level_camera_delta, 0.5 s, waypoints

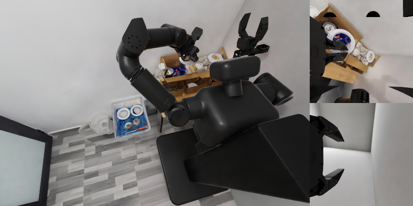R 474 277 657, -17 -95 25, -11 27 96, 108. L 270 586 694, 42 79 44, 72 0 -69, 9. Camera 885, 0 86 51, 100 0 0

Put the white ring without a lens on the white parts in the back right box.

R500500500500500500500 L647557588497509502491
